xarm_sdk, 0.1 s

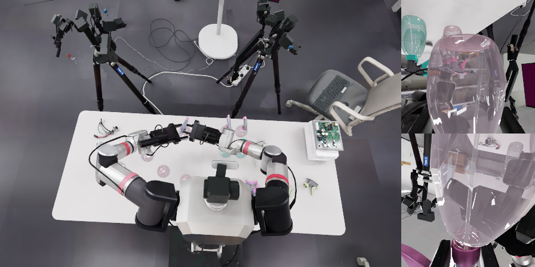R 396 162 291, 25 96 -6, -95 24 -21, 29. L 397 174 235, 42 -80 -42, 89 46 1, 70. Camera -6 52 1386, 32 2 -95, 5 -100 0
right.set_servo_cartesian([396.1, 162.3, 291.4, -106.5, 77.4, -31.0])
right.set_gripper_position(284)
left.set_servo_cartesian([397.0, 174.2, 235.1, 179.0, 64.9, 116.8])
left.set_gripper_position(674)

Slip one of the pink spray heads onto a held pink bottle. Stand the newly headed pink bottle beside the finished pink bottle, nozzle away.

right.set_servo_cartesian([397.5, 163.6, 291.4, -116.9, 79.3, -44.5])
right.set_gripper_position(0)
left.set_servo_cartesian([396.4, 173.4, 235.3, 179.3, 65.1, 116.9])
left.set_gripper_position(284)
